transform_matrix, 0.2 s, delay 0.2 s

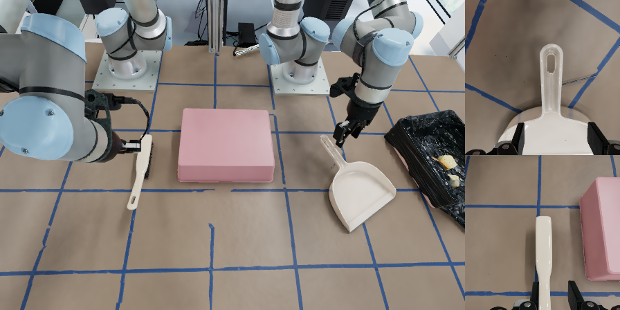R 541 -227 243, -45 0 -89, -1 100 0, 32. L 452 404 162, 15 9 -99, -50 87 0, 65. Camera 874 2 792, -50 7 -86, 3 100 6
right matrix: -0.893 -0.006 -0.450 0.541 -0.005 1.000 -0.004 -0.227 0.450 -0.002 -0.893 0.243; gripper: 0.032
left matrix: -0.854 -0.500 0.145 0.452 -0.492 0.866 0.089 0.404 -0.170 0.005 -0.985 0.162; gripper: 0.065

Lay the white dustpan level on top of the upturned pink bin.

right matrix: -0.894 -0.006 -0.449 0.541 -0.005 1.000 -0.004 -0.226 0.449 -0.001 -0.894 0.243
left matrix: -0.845 -0.516 0.144 0.462 -0.507 0.857 0.092 0.410 -0.171 0.005 -0.985 0.070
